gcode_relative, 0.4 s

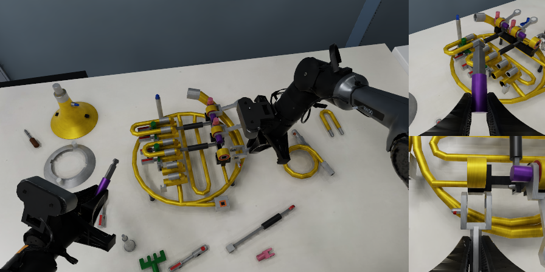R 362 -138 103, -1 39 -92, 100 3 0, 10. L 260 180 193, 73 -52 -44, -58 -81 0, 14. Camera -5 37 736, 54 -9 -83, -17 -99 0

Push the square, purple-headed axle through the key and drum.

T1 G91 G1 X-0.5 Y2.6 Z0.2 A0.1 B0.0 C0.0 S0.0
T2 G91 G1 X0.0 Y0.0 Z0.3 A0.0 B0.0 C0.0 S0.0
